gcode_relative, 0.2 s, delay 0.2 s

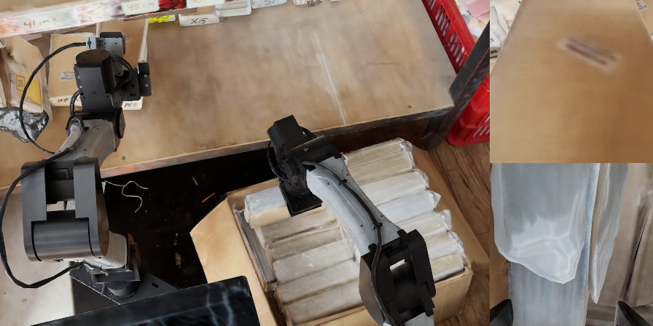R 323 119 207, 11 11 -99, -66 -74 -15, 58. L 344 533 367, 76 44 -48, 50 -87 -1, 94. Camera -119 -2 1261, 39 21 -90, 47 -88 0

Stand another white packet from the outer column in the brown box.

T1 G91 G1 X-7.7 Y-23.3 Z25.6 A8.5 B-7.3 C-2.1 S76.0
T2 G91 G1 X7.6 Y-55.0 Z0.2 A-0.4 B0.1 C-9.2 S70.5
